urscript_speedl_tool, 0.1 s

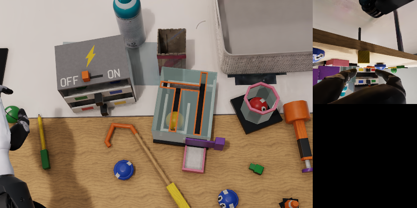R 17 841 91, -48 53 70, -82 0 -57, 33, tips -17 92 168, -16 148 178, -33 104 137, -39 104 115, -53 104 115. L -295 628 267, 36 64 68, -36 -58 73, 34, tips 42 106 148, 42 165 146, 50 117 107, 63 116 91, 86 113 82. Camera 876, -6 92 38, 100 6 0

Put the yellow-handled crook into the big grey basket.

speedl(in_tool([-0.017, -0.012, 0.004, 0.01, 0.01, 0.02]), a=5) # right
rq_move(101) # right
set_thumb([0.000, 0.000, 0.000]) # right
set_index([0.000, 0.000, 0.000]) # right
set_middle([0.000, 0.000, 0.000]) # right
set_ring([0.000, 0.000, 0.000]) # right
set_little([0.000, 0.000, 0.000]) # right
speedl(in_tool([0.000, 0.000, 0.000, 0.00, 0.00, 0.00]), a=5) # left
rq_move(87) # left
set_thumb([0.000, 0.000, 0.000]) # left
set_index([0.000, 0.000, 0.000]) # left
set_middle([0.000, 0.000, 0.000]) # left
set_ring([0.000, 0.000, 0.000]) # left
set_little([0.000, 0.000, 0.000]) # left
